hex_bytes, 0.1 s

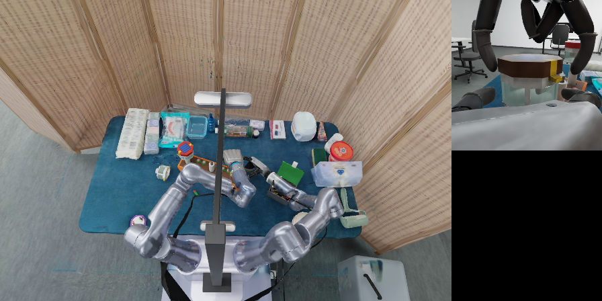R 94 1163 597, -97 1 -23, -23 -2 97, 85, tips -17 79 137, -22 153 133, -28 82 85, -45 82 78, -63 85 72. L 83 1124 599, 27 96 6, -17 -1 99, 88, tips 0 73 140, 11 152 148, 16 84 79, 34 89 74, 51 88 66. Camera 1331, 2 85 52, 100 -3 0

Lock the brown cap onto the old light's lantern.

8017FD8098008088051A080080080080280C7FD8008008008008008008008008007FB8018067F67FC7FF0F2800800800800800800800800800800800800800800800
